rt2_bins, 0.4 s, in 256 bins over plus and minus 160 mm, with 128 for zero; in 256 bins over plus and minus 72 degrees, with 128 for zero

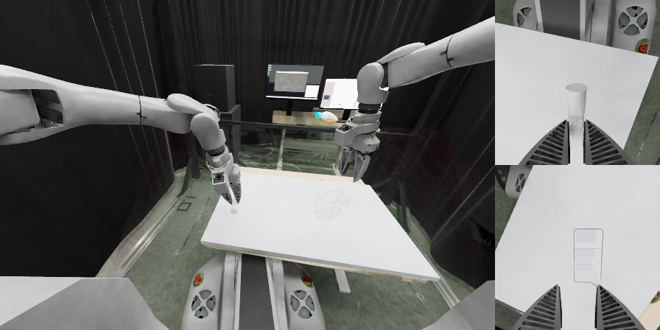R 296 -368 218, 3 -10 -99, 94 33 0, 46. L 260 75 121, 18 -18 -97, -4 98 -19, 19. Base. Camera -243 26 570, 87 0 -50, 0 -100 0

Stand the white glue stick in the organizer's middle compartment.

0 117 128 137 119 125 128 157 127 89 146 111 143 141 242 128 128 128
